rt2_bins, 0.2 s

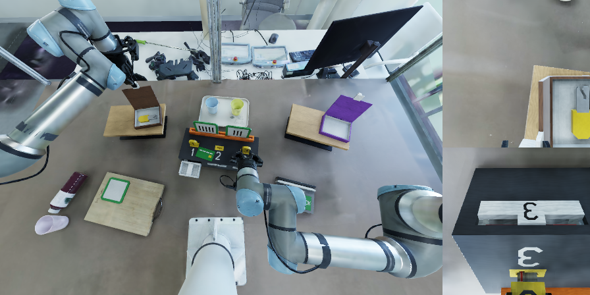R 414 -148 148, 73 -12 -67, 17 99 0, 37. L 743 382 255, 0 0 -100, -99 -17 0, 37. Camera 192 -36 802, 35 0 -94, -1 -100 -1

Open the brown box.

0 128 129 125 128 128 128 255 128 128 128 128 128 128 145
